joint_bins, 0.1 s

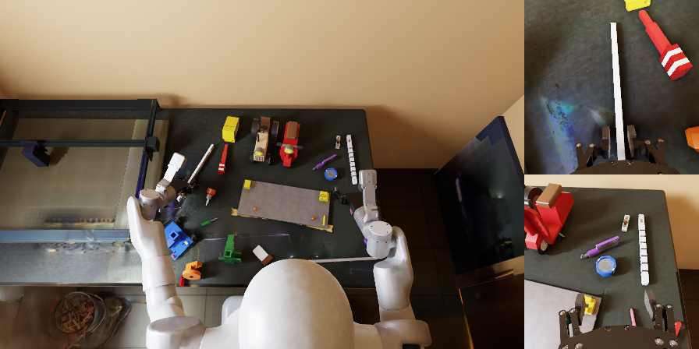R joints -8 19 -1 -126 29 60 -12, 467 -230 148, 81 10 -57, 12 -99 0, 71. L joints -17 18 -9 -73 19 35 -53, 555 326 16, 64 -31 -71, -43 -90 0, 22. Camera 36 52 1191, 42 0 -91, 0 -100 0

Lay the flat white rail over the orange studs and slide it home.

128 128 128 128 128 128 128 255 128 128 128 128 128 128 128 79
